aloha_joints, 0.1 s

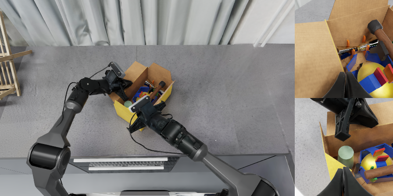R joints 47 86 -75 -12 30 15, 318 26 179, 61 51 -61, 65 -76 1, 0. L joints -12 108 -91 -54 45 73, 469 67 130, 46 -67 -59, -83 -56 -2, 0. Camera 6 -14 864, 47 0 -88, 0 -100 0
[-0.212, 1.889, -1.580, -0.941, 0.792, 1.278, 0.00, 0.825, 1.509, -1.300, -0.206, 0.520, 0.254, 0.00]

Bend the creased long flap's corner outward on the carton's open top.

[-0.211, 1.896, -1.564, -0.927, 0.801, 1.277, 0.00, 0.777, 1.453, -1.353, -0.106, 0.638, 0.088, 0.00]
